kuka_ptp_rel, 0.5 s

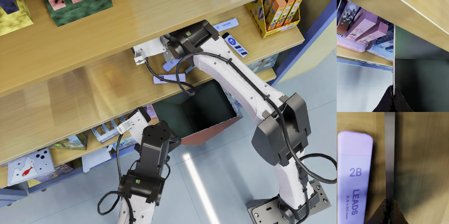R joints 17 125 116 -51 8 -76, 525 -88 596, 51 1 -86, 86 1 51, 5. L joints -36 84 42 -1 -1 -55, 318 -1 547, 60 -43 -68, 12 -79 60, 2. Camera 130 65 1470, 23 -9 -97, -38 -92 0

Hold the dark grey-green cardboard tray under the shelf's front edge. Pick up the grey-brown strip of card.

R: PTP_REL {A1 1.09, A2 -5.97, A3 -7.08, A4 -3.59, A5 -0.63, A6 1.80}
R: GRIP(0.0)
L: PTP_REL {A1 0.00, A2 0.00, A3 0.00, A4 -0.06, A5 0.00, A6 0.00}
L: GRIP(0.0)
